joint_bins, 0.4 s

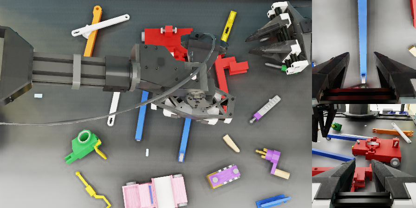R joints -70 30 51 -90 -90 8, 189 -199 76, -23 97 3, 97 23 0, 23. L joints 4 38 -20 1 71 -77, 36 -64 59, -1 0 -100, -16 -99 0, 33. Camera -149 -10 780, 27 2 -96, 3 -100 -1

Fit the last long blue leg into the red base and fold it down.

128 128 128 128 128 128 103 128 134 128 129 123 130 154
